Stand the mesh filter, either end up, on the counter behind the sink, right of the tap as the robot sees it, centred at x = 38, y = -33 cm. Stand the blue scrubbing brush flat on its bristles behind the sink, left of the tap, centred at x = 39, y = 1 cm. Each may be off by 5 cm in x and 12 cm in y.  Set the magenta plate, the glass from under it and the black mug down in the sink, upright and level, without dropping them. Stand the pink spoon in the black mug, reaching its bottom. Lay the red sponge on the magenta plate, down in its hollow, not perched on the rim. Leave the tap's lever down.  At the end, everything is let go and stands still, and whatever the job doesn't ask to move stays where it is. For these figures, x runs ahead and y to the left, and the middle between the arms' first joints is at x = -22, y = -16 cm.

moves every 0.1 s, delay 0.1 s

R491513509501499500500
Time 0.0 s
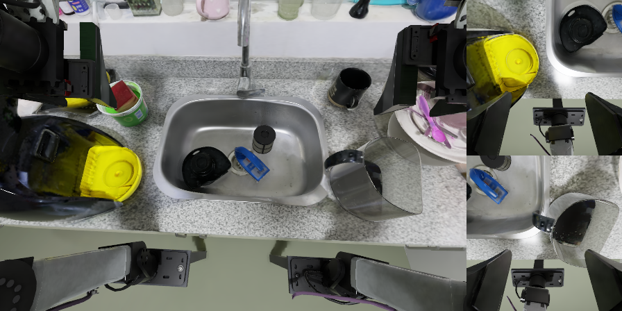C564 R570567304502589545600501493087 L434564310502588547600501492087

R483525517503498500500
R472540528505497500500
R466541537510498499500
R465540544514499499500
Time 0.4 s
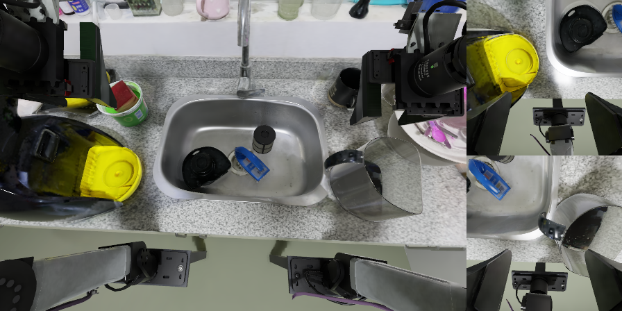C564 R565577306499591541600502498087 L434564310502588547600501492087

R466538549517501499500
R466538552518502500500
R466538555518502500500
R465542555517501501500
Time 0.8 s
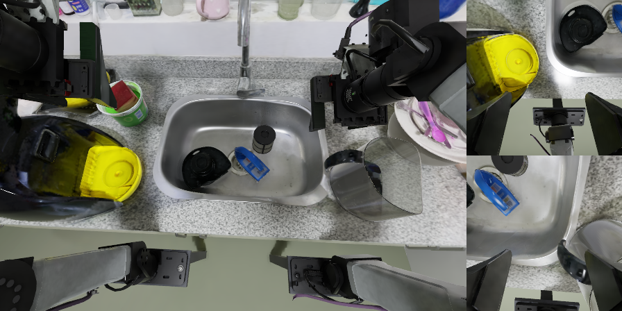C564 R552597317498589546600500505087 L434564310502588547600501492087

R465547555515500501500
R466552549514500501500
R466553545515500502500
R469555538515500502500
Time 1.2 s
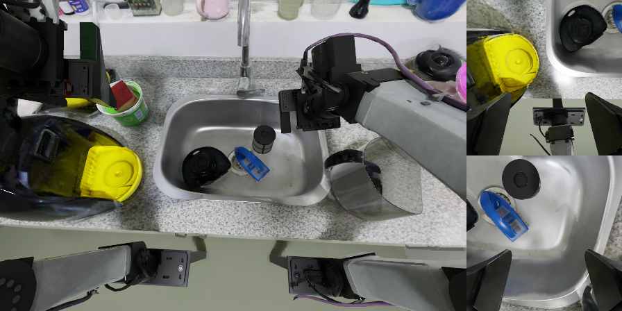C564 R541616328496585552600499509087 L434564310502588547600501492087

R471557533514501502500
R474555528514501503500
R476552524514501503500
R480540521513501503500
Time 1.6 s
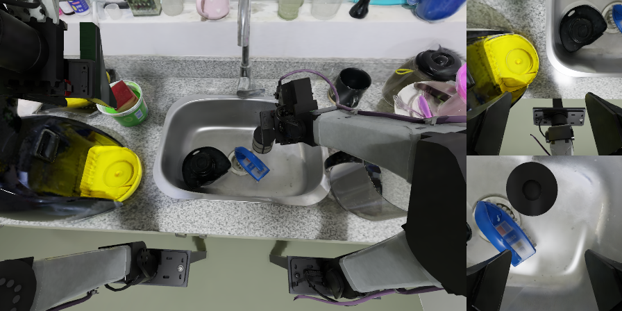C564 R533639332495583556599498512087 L434564310502588547600501492087

R483529521513501503500
R487511520512502503500
R492501517510502503500
R494495513507502502500
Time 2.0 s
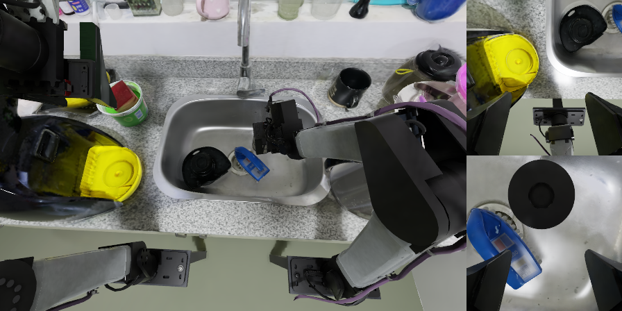C564 R530650334493580560599498513087 L434564310502588547600501492087

R496497509505502502500
R497499505503502501500
R498500504502502501500
R498501502
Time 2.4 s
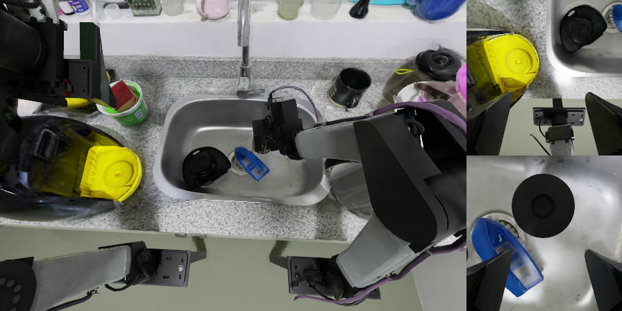C564 R529649337492576564599499513087 L434564310502588547600501492087

R498502501
hold
hold
hold
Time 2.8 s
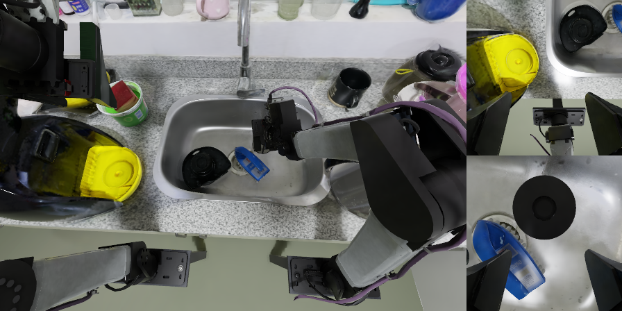C564 R528649337493576565599500511087 L434564310502588547600501492087

hold
R498511507
R496523513
R497528519501501500500
R498522527503501501500
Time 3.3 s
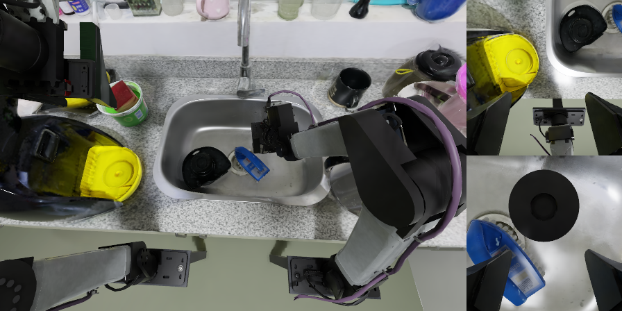C564 R528656337494578562599499511087 L434564310502588547600501492087

R497508532505501502500
R497500534506501502500
R497498531505501502500
R499500528503501501500
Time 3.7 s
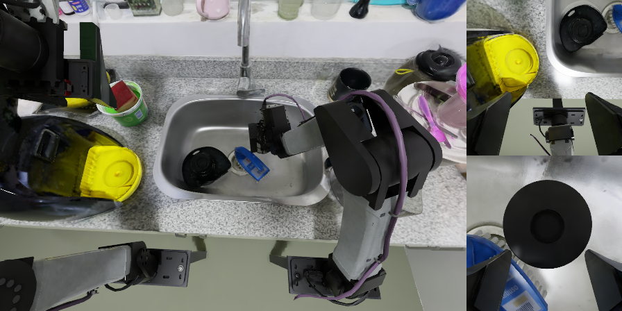C564 R527662343494577563599499511087 L434564310502588547600501492087

R498503525502500501500
R496504523
R498502516
R500500510
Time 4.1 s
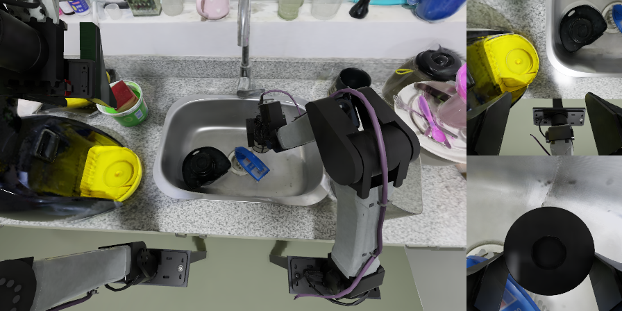C564 R525664349493576565599500511087 L434564310502588547600501492087

R502498506
R503498505
R503498505
R502498505
R502498504
R503500502
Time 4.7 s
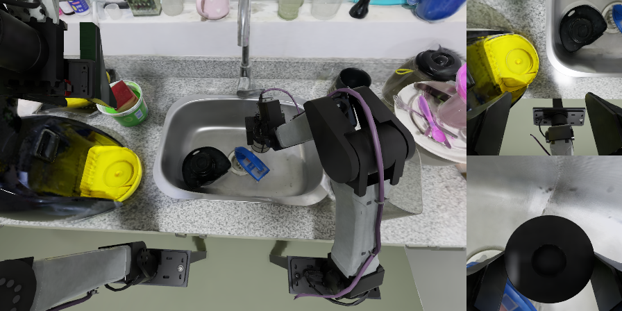C564 R524663351493575566599500511087 L434564310502588547600501492087

R503502499
R503503497
R501503497
R500502497
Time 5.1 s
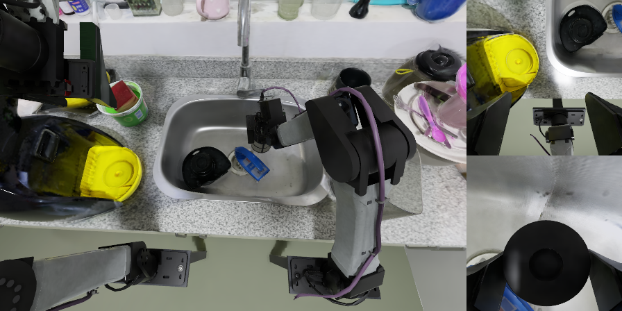C564 R525663352493575566599500510087 L434564310502588547600501492087

R500502498
hold
hold
hold
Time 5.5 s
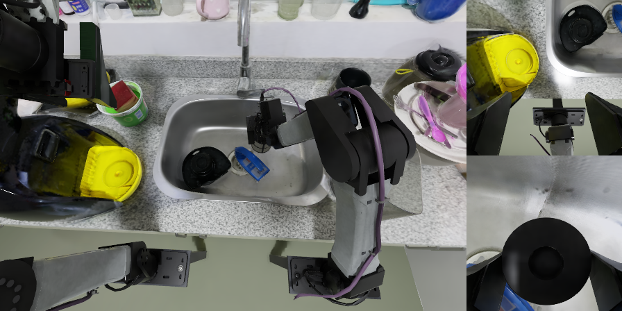C564 R525664352494576565599500510087 L434564310502588547600501492087

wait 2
R500499500500499500483
R499499500500499500483
R500499500500499500487
R500499500500499500487
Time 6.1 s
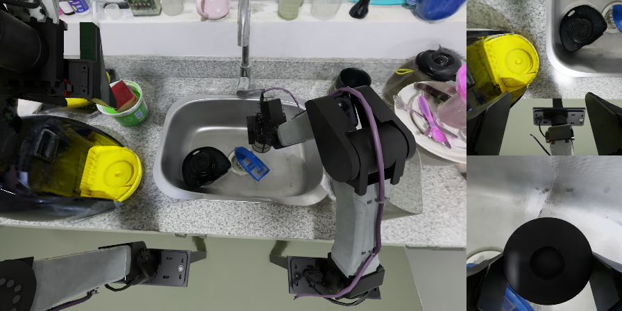C564 R525664352493576565599500510084 L434564310502588547600501492087

R500499500500499500487
R501481495
R503462490
R507436483
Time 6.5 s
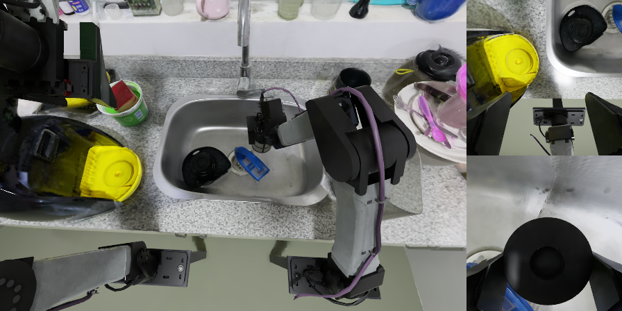C564 R525663351493576564599500511084 L434564310502588547600501492087

R510413480
R520404488503501500490
R529410492502502500490
R542425499498504499490
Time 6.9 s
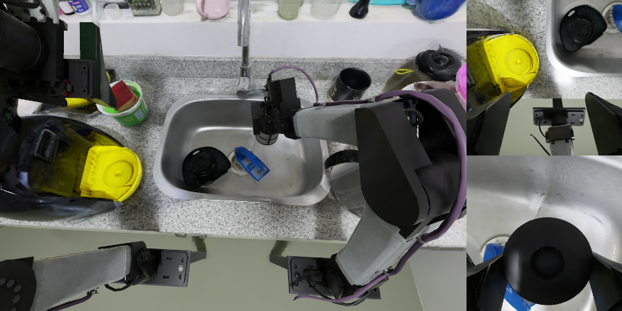C564 R529639348493574567599500511084 L434564310502588547600501492087

R548432507497504499490
R545438525498503499490
R538444538499502499490
R520465556
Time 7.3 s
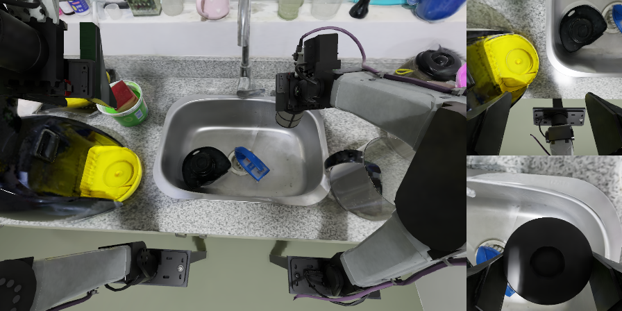C564 R545617356498574567600500503084 L434564310502588547600501492087

R506495565496498500490
R496520557493497500490
R493525549492498500490
R495518533495499500490
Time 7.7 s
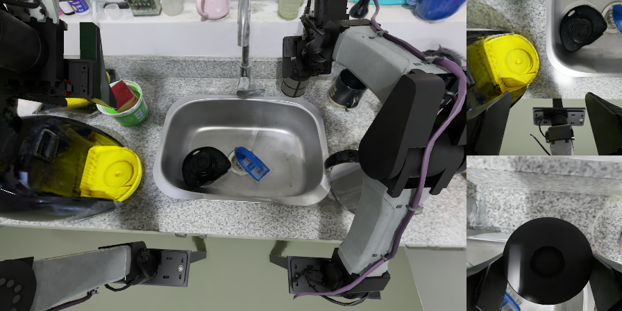C564 R549613380498574567600500503084 L434564310502588547600501492087

R496508526
R497510512
R498514509
R498520506
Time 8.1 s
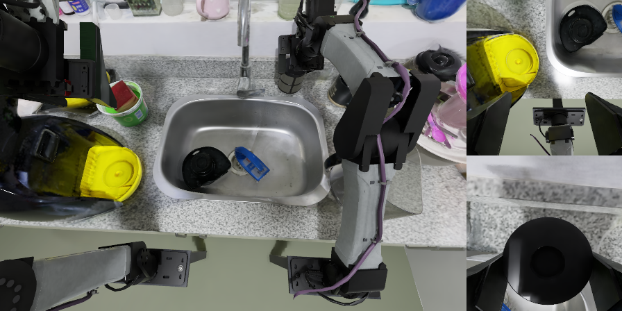C564 R548618388498576565600500504084 L434564310502588547600501492087

R498521507
R498514507
R498507507503499500490
R498503507504499500490
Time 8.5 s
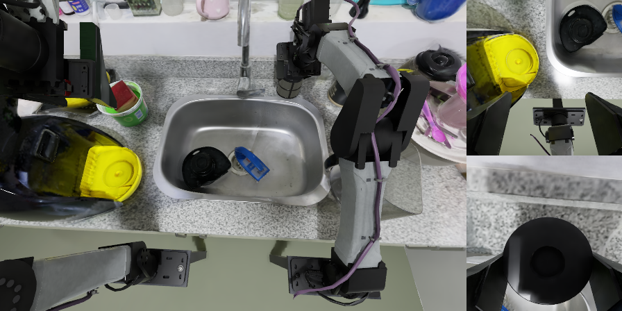C564 R548624388498578563600500504084 L434564310502588547600501492087

R498502507504499500490
R498502507503500501490
R498501507504500501490
R498501506503500501490
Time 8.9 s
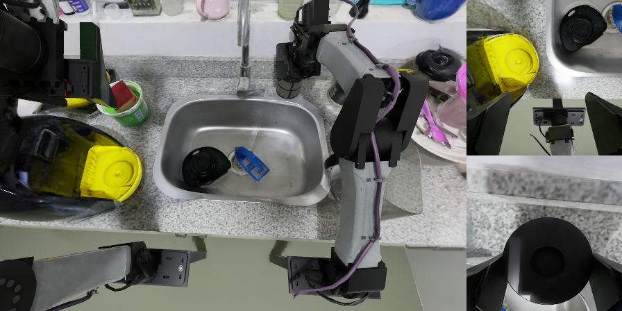C564 R548624388498578563600499504084 L434564310502588547600501492087

R499502504
hold
hold
hold
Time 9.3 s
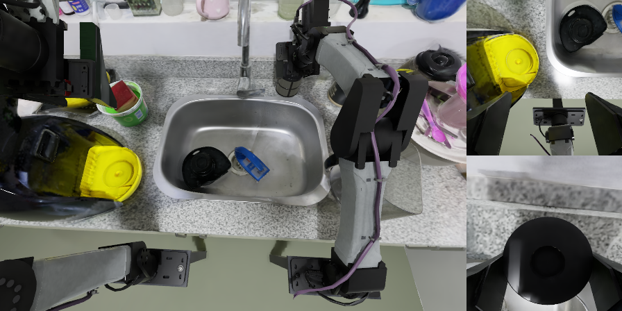C564 R548624390497575566600500504084 L434564310502588547600501492087

hold
R500501498
R500501498499500500514 L515511504501499500500
R500501498 L531521508503497500500
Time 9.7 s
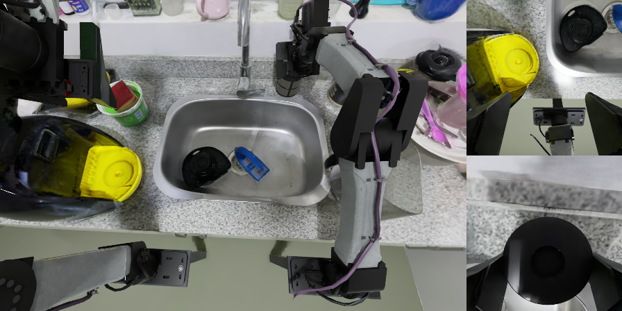C564 R548624390497575566600500505084 L434565310502588547600501493087

R500489491 L549532514505495499500
R501476484 L556531519511491499500
R503462477 L557530525514488499500
R504441475 L558530529516485499500
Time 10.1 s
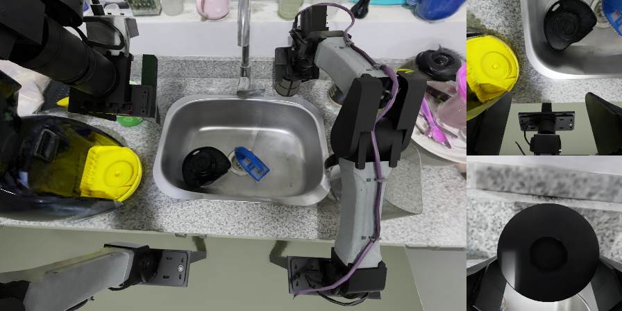C564 R548628387497578562600500505086 L451579311504590543599501489087

R513425467504500496500 L557530533517484498500
R521421459502500492500 L558532534517483497500
R531427446499501488500 L557539534516481497500
R538433437496501486500 L557545533515480498500
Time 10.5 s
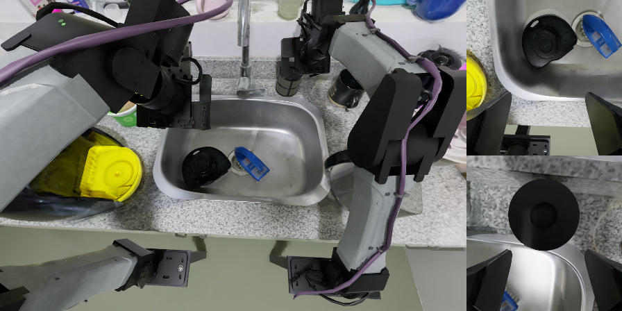C564 R550612379498577564600498505086 L472592316500586551600502495087

R547439432493502483500 L553549529515473499500
R553440432492502482500 L550550527516465500500
R561443435490504478500 L545554524516458501500
R566447436486505475500 L541556521517454501500
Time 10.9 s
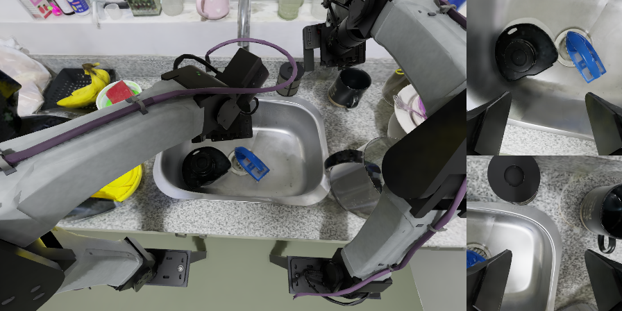C564 R562595363508578562599487504086 L490612320487582555599506515087

R571449440484506473500 L537548521520452501500
R574446444484507472500 L531541517520451502500
R577446444483507471500 L522542509515463503500
R578451444481507470500 L515546503510476504500
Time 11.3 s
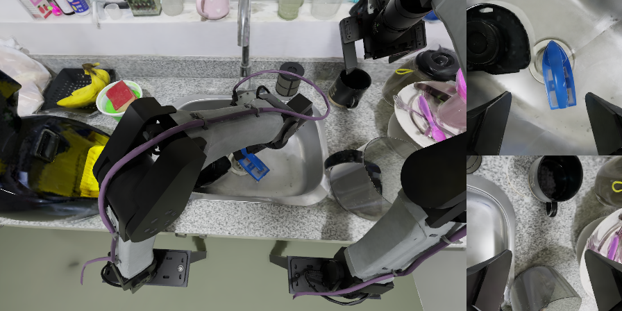C564 R582581350528580553594467500086 L508633326464576555584501554087

R576465448481506474480 L504540497506486506500
R574478452481505478480 L505533498505492506500
R563490461484503485461 L501516500504495505500
R553493472488501490473 L497504500503497505500
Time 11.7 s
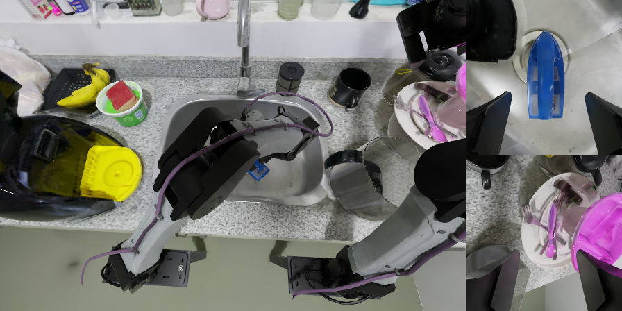C564 R605571338548577541585448499062 L513648325456573552576499566087

R531493483492499493484 L494496501503498505500
R514492490495499495500 L494495502502499505500
R503491493496498496500 L493495502502500506500
R500490494498499497500 L493495501502500506500
